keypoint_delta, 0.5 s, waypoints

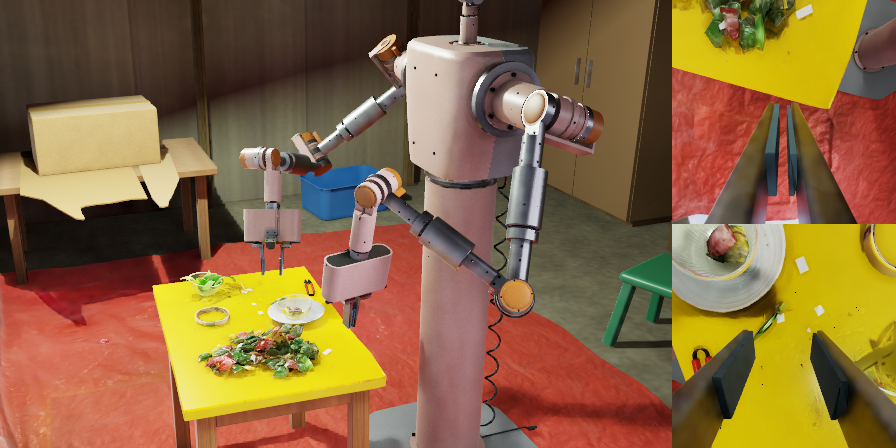R -165 815 1885, -1 94 -34, -100 0 2, 39. L 27 744 1464, -11 98 17, 84 0 54, 4. Camera 893, 0 34 94, 100 0 0

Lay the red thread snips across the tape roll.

R589525556513499511523500490 L500500500496500497504500502
